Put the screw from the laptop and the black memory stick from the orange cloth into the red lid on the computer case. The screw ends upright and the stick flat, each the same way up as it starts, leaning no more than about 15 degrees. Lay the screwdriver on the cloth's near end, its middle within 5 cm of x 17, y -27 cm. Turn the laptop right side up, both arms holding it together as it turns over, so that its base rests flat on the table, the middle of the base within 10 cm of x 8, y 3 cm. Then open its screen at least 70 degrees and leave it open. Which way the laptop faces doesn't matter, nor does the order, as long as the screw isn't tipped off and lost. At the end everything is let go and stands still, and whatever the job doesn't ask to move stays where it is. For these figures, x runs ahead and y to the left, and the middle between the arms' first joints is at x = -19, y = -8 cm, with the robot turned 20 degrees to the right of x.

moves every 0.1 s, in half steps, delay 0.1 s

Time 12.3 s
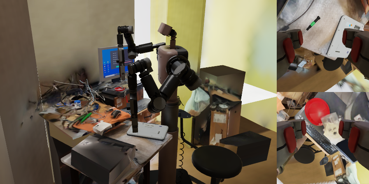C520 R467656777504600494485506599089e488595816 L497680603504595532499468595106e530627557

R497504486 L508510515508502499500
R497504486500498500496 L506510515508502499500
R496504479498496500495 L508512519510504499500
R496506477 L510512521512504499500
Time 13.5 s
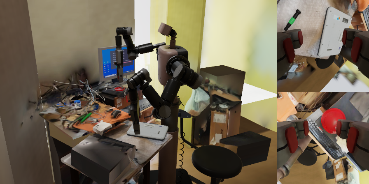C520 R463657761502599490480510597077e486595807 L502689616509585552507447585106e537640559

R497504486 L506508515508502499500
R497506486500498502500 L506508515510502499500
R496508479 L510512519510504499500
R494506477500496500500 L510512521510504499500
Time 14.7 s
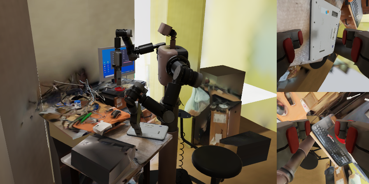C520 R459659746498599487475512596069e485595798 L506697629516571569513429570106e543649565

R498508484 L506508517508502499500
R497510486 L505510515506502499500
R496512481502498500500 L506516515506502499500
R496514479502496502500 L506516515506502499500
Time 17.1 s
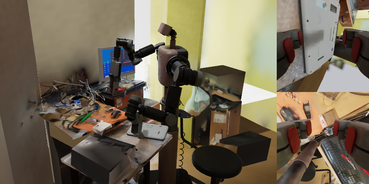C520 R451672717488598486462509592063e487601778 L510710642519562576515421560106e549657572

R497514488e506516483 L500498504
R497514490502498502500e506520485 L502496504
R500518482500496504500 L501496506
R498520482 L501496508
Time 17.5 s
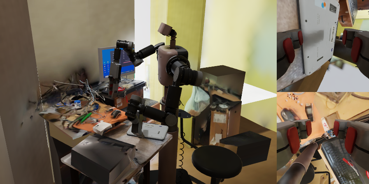C520 R450675713486598486460508591063e489603774 L511710643519562576515422560106e549658572

R496520483502496502500 L503496508
R496518483502496504500 L503498508
R499514488 L501498506
R499516490500498502500 L501496506
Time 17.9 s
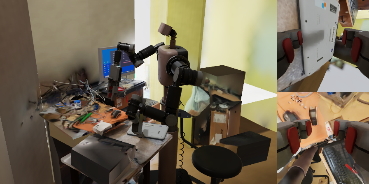C520 R449678708483597485457507590063e489604772 L511710644519562576515422560106e549658573

R497518486500496502500 L501496510
R498520484502496502500 L503498510
R496518483502496504500e510516481 L503498510
R496518481500496504500e510520483 L503496510
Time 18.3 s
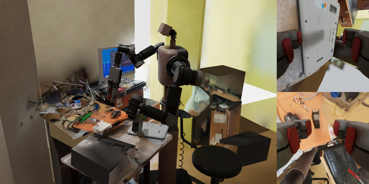C520 R447681704481597484455506589063e490606770 L511710647519562576515422560106e550659574

R501516486 L503496508
R499516490502496502500 L501498508
R495518485 L501498508
R496520483500496502500 L503496508
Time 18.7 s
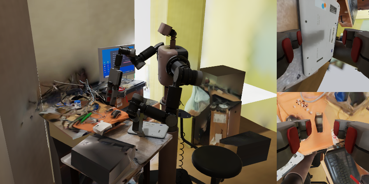C520 R447683699479596483452505588063e492608768 L512710649519562576515422560106e550660575

R496518483500496504500 L503496510
R498520484502496504500 L503498510
R499516488 L501498506
R502510500e507514491 L498490496
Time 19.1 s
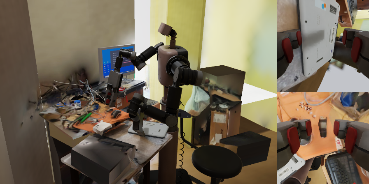C520 R445686694476595481449504586063e493610765 L512710651519562576515422560106e550660576

R501506506e507516495 L497484488
R504506502 L495480485
R502506504 L495476485498502502500
R502504504 L494474485
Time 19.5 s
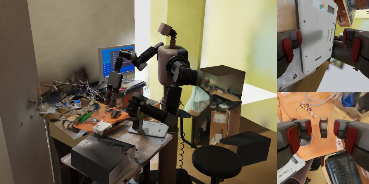C520 R445686694476595481449504586063e494611764 L512707650519562576515421560106e549659575

R501504506 L494472485498502502500
R502504504 L495474485
L494474485498502502500
L495478487
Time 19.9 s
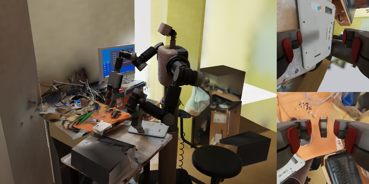C520 R445687694476595482449504586063e494611764 L511702647520563575517423561106e546657574

L494490481493504505489
L491500475487506507489
L489500475487508507500
L491500475489508507500
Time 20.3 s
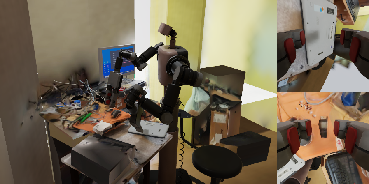C520 R445687694476595482449504586063e494611764 L509700644520568571521426564096e543655572

L489504475487508507492
L491504473487508509493
L491504473489508509500
L491504475489508507500
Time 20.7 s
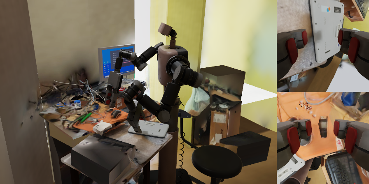C520 R445687694476595482449504586063e494611764 L507701639520575563529434569086e539651571

L491504475487508507494
L491506475487508507493
L491504475487508507500
L491504475487508507500
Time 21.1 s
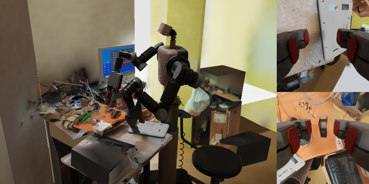C520 R445687694476595482449504586063e494611764 L505703633520583553538444574078e535648570

L491504475489508507493
L491504475489508507494
L491506475487508507500
L493506475487508507500
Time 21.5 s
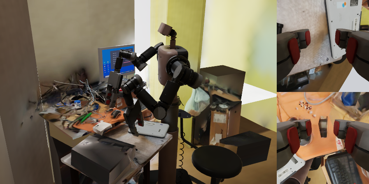C520 R445687694476595482449504586063e494611764 L503705627518588544546453576071e533646570

L493504475489508507493
L491504475489508509494
L491506475487506509500
L493506475487508507500
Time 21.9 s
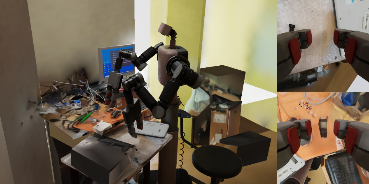C520 R445687694476595482449504586063e494611764 L500706622515593534553463576062e531645570

L493506475487508505494
L491506475489508507493
L491504475489508507500
L493504475487506507500
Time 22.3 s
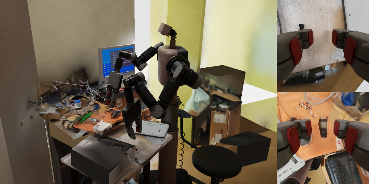C520 R445687694476595482449504586063e494611764 L498708617512596524560474576054e530643570

L495502485494504503500
L497502488494504503494
L496504481491504505493
L496504481492506503500
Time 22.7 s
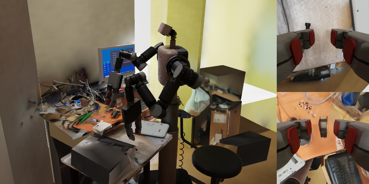C520 R445687694476595482449504586063e494611764 L497709614509598518563480575047e529643570

L496504483492504503500
L495502485494504503500
L497502486496504504500
L497502488496502504500
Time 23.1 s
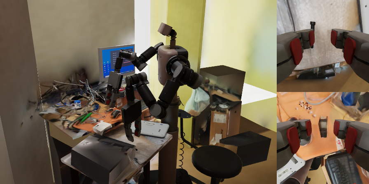C520 R445687694476595482449504586063e494611764 L496710610507599512567487573048e529643570

L499502490496502502492
L499502490496502502494
L497500490496502504500
L499500490496502502500
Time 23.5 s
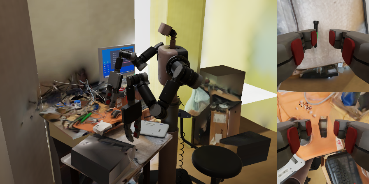C520 R445687694476595482449504586063e494611764 L495711608504600509568491572037e529643570

L499502490496502502500
L499500492
L499500492498502502500
L499500494
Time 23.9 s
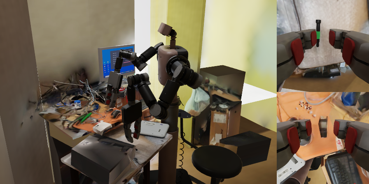C520 R445687694476595482449504586063e494611764 L494711607502600506570494571037e529643570

L501500494498500500500
L501500494496500500500
L501500494
L501500492498502502500
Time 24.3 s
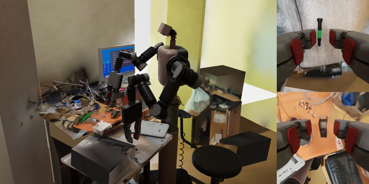C520 R445687694476595482449504586063e494611764 L494712605502600503571496570039e529643570

L499500494
L501500494
L501500492498500502500
L499500494
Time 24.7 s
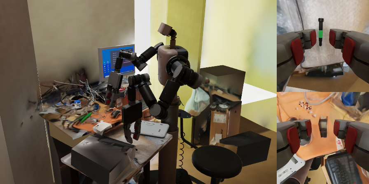C520 R445687694476595482449504586063e494611764 L493712605501600502572498569039e529643570

L501500494498500500500
L501500494496502500500
L500500496
hold
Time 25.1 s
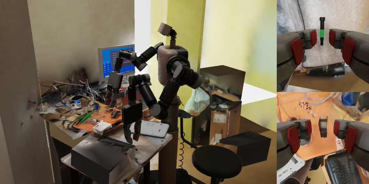C520 R445687694476595482449504586063e494611764 L493712604500600500573500569038e529643570

hold
hold
hold
hold
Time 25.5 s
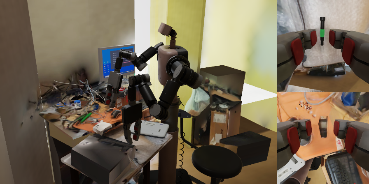C520 R445687694476595482449504586063e494611764 L493712603500600500573500569038e529643570

hold
hold
hold
hold
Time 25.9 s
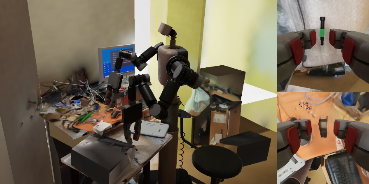C520 R445687694476595482449504586063e494611764 L493712603500600500573500569039e529643570

hold
hold
hold
hold
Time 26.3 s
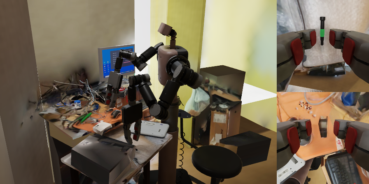C520 R445687694476595482449504586063e494611764 L493712603500600500573500569039e529643570

hold
hold
hold
hold
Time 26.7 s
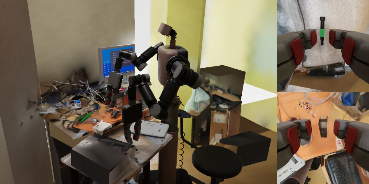C520 R445687694476595482449504586063e494611764 L493712603500600500573500569037e529643570

hold
hold
hold
hold
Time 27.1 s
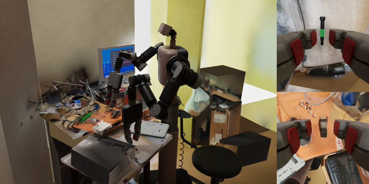C520 R445687694476595482449504586063e494611764 L493712603500600500573500569037e529643570

hold
hold
hold
hold
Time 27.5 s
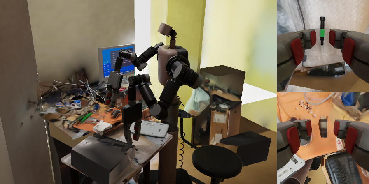C520 R445687694476595482449504586063e494611764 L493712603500600500573500569038e529643570

hold
hold
hold
hold
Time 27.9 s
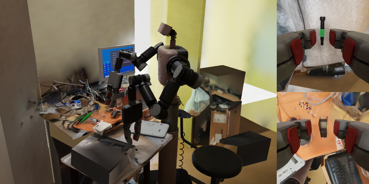C520 R445687694476595482449504586063e494611764 L493712603500600500573500569039e529643570

hold
hold
hold
hold
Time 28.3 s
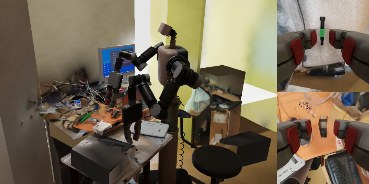C520 R445687694476595482449504586063e494611764 L493712603500600500573500569038e529643570

hold
hold
hold
hold
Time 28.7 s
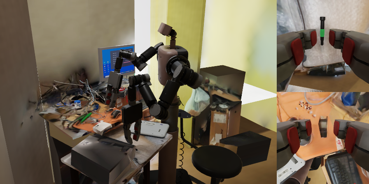C520 R445687694476595482449504586063e494611764 L493712603500600500573500569037e529643570

hold
hold
hold
hold
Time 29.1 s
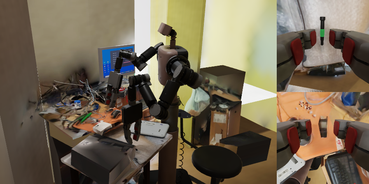C520 R445687694476595482449504586063e494611764 L493712603500600500573500569038e529643570

hold
R500502500500500500496
R500504500 L500502500
R498504500 L500504500
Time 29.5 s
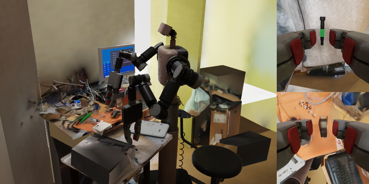C520 R446687694476595482449504586056e494611764 L493712603500600500573500569039e529643570

R498504500 L500504498
R500504500 L500504498
R500506500 L500504500
R498506500 L500506500
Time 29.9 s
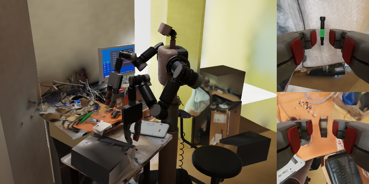C520 R446688694476595482449504586056e494612764 L493713603500600500573500569038e529643569

R500504500 L500506500
R500504500 L502504498
R500504500 L502504498
R498504500 L500504500
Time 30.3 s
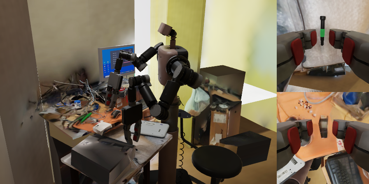C520 R446689694477595482449504586057e494612764 L493714603500600500572500569037e530643569

R498506500 L500504500
R500506500e504512498 L500504498
R500504500 L500504498
R500504498 L500504500
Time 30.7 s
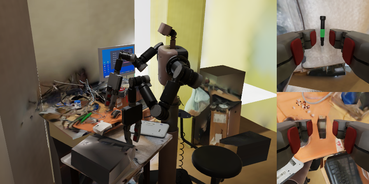C520 R445690695476595482449504586057e495614764 L493714603500600500573500569038e530644569

R500504498 L500504500
R500504500 L500504500
R498504500 L500506500
R498506500 L500506498
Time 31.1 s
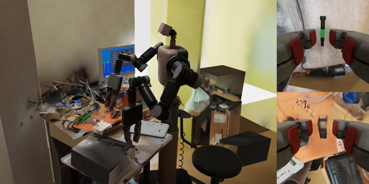C520 R445691694476595482449504586057e495614764 L493715603500600500573500569039e530644569

R500506500 L502504498
R500504500 L500504500
R498504500 L500504500
R498506500 L500504498
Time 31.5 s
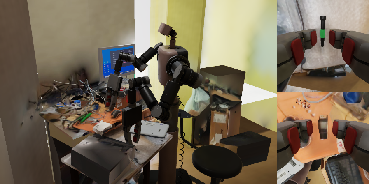C520 R445692694476595482449504586057e495615764 L493716603500600500573500569038e531644569

R500506500 L500504498
R500504500 L500504500500500500496
R498504498 L500504500
R498504498 L502504500
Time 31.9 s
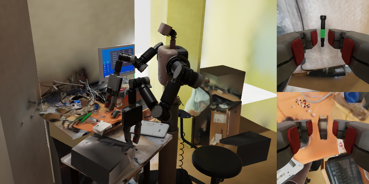C520 R445693694476595482449504586057e495615763 L493717603500600500573500569033e531645569

R498504500 L500504500
R498504500 L500506498
R500504500 L500506498
R498506498 L500504500
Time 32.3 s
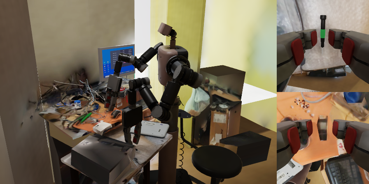C520 R444694694476595482449504586057e495615763 L493718603500600500573500569034e532645568

R498506500 L500504500
R500504500 L500504500
R498504498 L502504500
R498504498 L502504498
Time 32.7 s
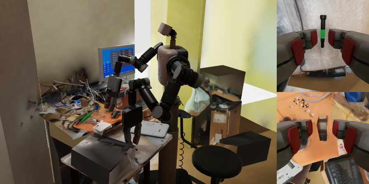C520 R444695694476595482449504586057e495615763 L493719603500600500573500569034e532645568

R500504500 L500504498
R498504500 L500504500
R498504498 L500506500
R498504500 L500506500
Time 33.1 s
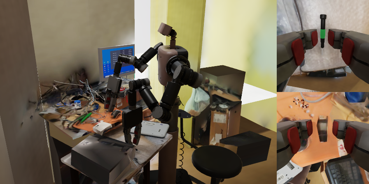C520 R444696693476595482449504586057e495616763 L493719603500600500573500569032e532646568

R498504500e504510496
R500504500e504510496 L500504500
R502504498 L500506500
L500506500
